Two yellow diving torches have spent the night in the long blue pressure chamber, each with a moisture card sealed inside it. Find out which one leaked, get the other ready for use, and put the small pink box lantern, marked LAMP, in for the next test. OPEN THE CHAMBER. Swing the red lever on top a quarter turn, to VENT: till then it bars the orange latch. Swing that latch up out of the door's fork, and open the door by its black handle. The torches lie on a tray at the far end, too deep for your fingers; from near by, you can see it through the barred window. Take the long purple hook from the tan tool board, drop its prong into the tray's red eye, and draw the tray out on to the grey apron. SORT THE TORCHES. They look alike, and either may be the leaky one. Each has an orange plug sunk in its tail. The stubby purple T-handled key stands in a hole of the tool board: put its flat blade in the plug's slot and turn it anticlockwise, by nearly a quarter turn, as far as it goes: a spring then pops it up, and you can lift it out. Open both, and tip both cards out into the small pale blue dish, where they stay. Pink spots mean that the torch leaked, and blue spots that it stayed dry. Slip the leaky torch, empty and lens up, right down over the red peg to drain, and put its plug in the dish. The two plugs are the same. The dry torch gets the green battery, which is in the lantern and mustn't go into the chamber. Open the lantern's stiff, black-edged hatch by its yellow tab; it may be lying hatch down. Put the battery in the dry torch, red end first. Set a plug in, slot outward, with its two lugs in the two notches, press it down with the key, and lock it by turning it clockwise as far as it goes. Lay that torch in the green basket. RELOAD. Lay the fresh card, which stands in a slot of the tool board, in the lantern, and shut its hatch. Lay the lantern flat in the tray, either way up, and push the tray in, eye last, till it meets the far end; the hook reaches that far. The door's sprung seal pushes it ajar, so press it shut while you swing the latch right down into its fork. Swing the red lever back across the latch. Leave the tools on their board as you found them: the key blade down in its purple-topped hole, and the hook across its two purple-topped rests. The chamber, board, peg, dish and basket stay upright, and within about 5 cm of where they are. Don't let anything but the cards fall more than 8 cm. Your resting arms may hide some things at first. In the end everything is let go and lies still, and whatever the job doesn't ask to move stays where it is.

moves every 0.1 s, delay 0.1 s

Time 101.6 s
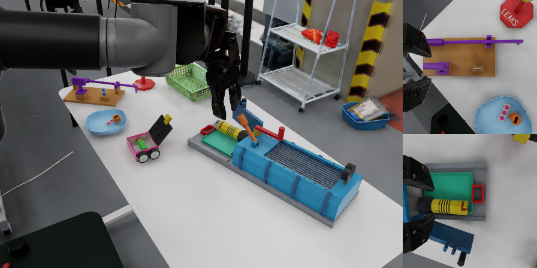C536 R520652484517598512565480574043e478560401 L387651551500600500482500402039e323559547

R505516499
R501506499
hold
hold
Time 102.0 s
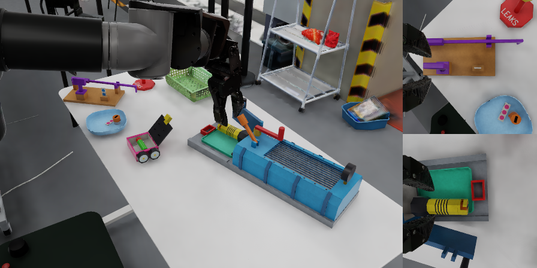C536 R522658484517598510568481571043e476564406 L387651551500600500482500402039e323559547

hold
hold
R504503503500501500500 L500508501498500499500
R507507506500503500500 L500515503497500499500
R507519505 L496520502
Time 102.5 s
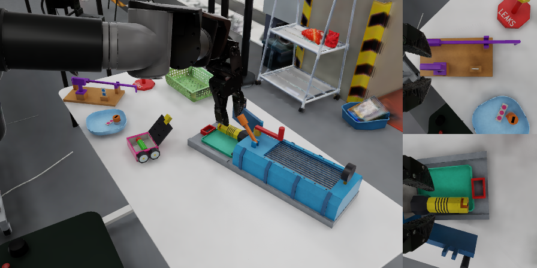C536 R523658485518598510569481570043e475565408 L388653552502600499482500402039e323558547

R506529503 L497521499
R504528500 L498519496
R503521499 L498516497
R502510499499501500460 L499510497499500501462
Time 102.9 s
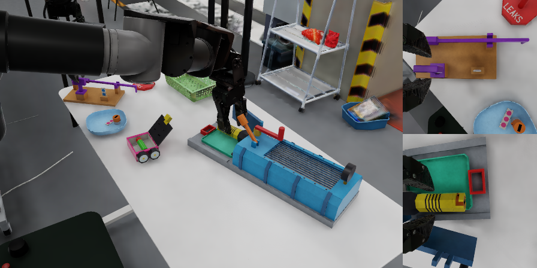C536 R525668487518598510569481569043e470570414 L388660553501600499482499402039e323561547

R501504498499501500460 L499504497498500501462
R500500499500500500466 L501501498499500500472
R500500499500500500466 L501500500500500499488
R500500500500500500466 L501500500500500499488
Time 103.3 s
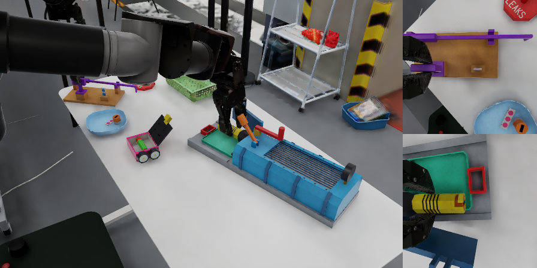C536 R525669486518598509570481569035e469572415 L387661552500600497482497402013e323562547

L500500501500500500488
hold
hold
R496488500 L500487500
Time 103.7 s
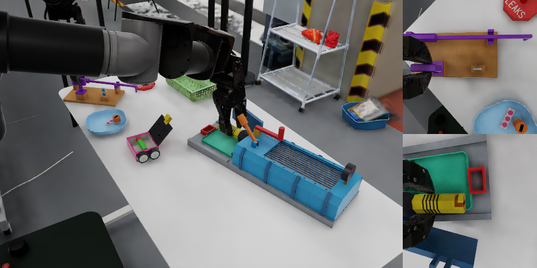C536 R525669486518598509570481569035e470570414 L387661552500600497482497402013e323561547

R491475501 L500474500
R485464505504499501490 L502463501
R479461507507499502490e517486468 L503460500
R463462507519501505490e520498442 L514460492501505495490
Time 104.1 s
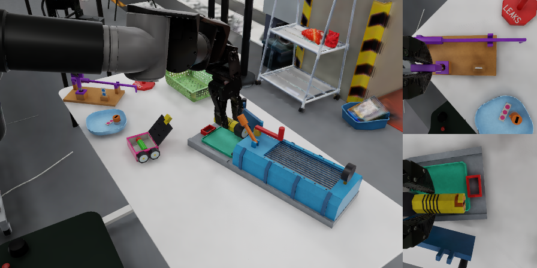C536 R520658486517598512571479568035e475567402 L387649552500600497483497402013e322556547

R444463511531502508490 L524462484500510492490
R435465507534502510490 L531461475500514490490
R432464508535501510490 L538459469500516488490
R434465507535501510490 L541457466500517486490
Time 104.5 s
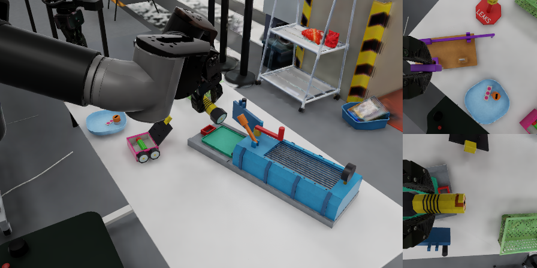C536 R501645489509586550576461552035e478571378 L397636544511599496468499405013e322552547

R435465505534502511490 L541458465500518486490
R436466503533503511490 L540458465500518487490
R438468502533503510490e467529454 L541458464499517486490
R452479500524501508490e473524470 L541458463499517486490e520509506
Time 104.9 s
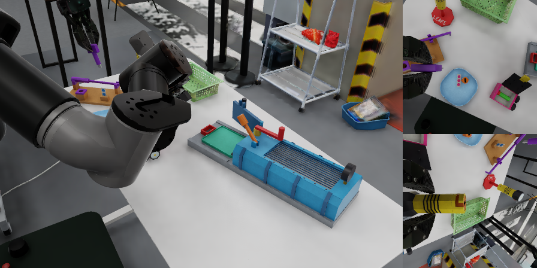C536 R473627493503545589584451523035e469582353 L416617528530595489444508417013e327556549

R467489499515501506490 L540459465500518487490
R487492500508501503490 L540458465500518487490
R494498500 L539459464500517487490
L537462465500516488490
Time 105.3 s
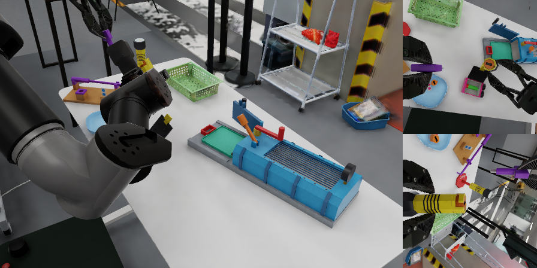C536 R464625493501533594587453516035e462587346 L432600514543588480429520433013e336559551

L535466466500516489490e527499504
R500498501 L528483475500511492490e520499502
R500498501 L522499483500506495490
L514511487499503499490
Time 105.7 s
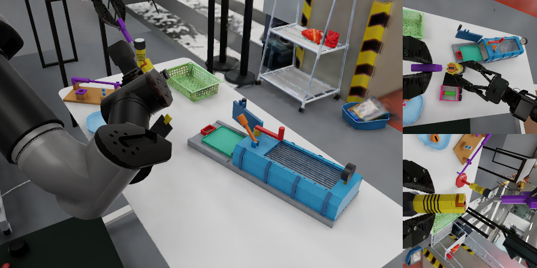C536 R465625493501533594587453516035e462587346 L444592505550582473422529444013e346561552

L510515490
L504511495
L500506497
L499502499
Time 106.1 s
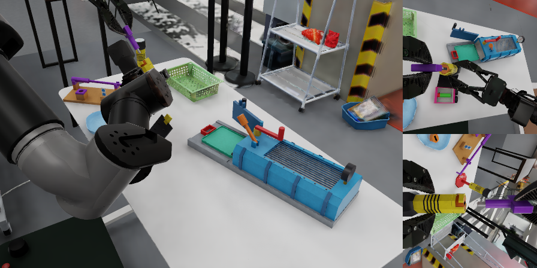C536 R465624493501533594587453516035e462587346 L448595502550582472422529445013e350563552

L499501498
L499501498
L499501499
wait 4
L502503498500501500490
L504506497500502500490
L505508496499503500490
L504509496
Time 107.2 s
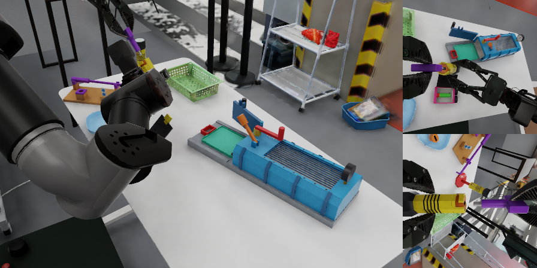C536 R465624493501533594587453516035e462587346 L449597501550582470420529447013e350564552

L502506498
L501502499
L502502499
L503504499
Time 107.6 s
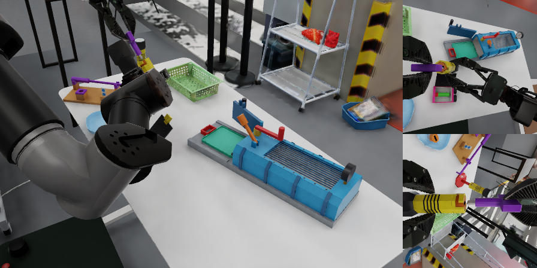C536 R465624493501533594587453516035e462587346 L449599500549581469420529448013e351565551

L504506498
L504506498
L502504498496494502490
L500502498491487505490
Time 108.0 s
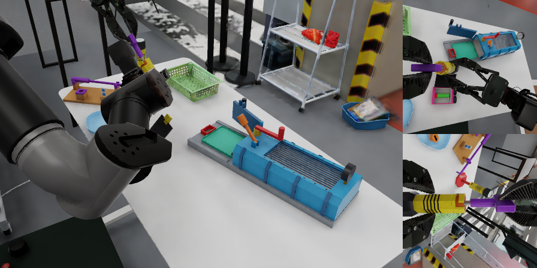C536 R465624493501533594587453516035e462588346 L450601500549582470421527444013e353567551

L501499498488481506490e528518493
L501498498487479507490e521496499
L501497499486479507490
R499497501 L500496499484475509490e502476505
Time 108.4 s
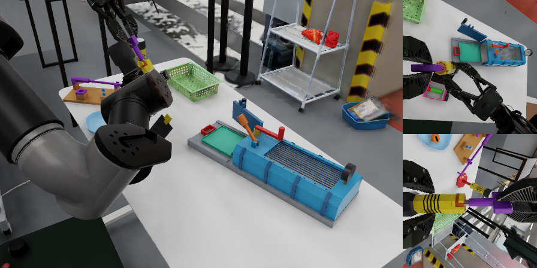C536 R465625493501533594587453516035e462587346 L451602500550581470436511424013e359568550

R499497501 L499496499482472510490e493471507
R498497501 L499495500480468512490e485471507
R498497501 L499496501479466513490e482476505
L499498505481466513490e481484504
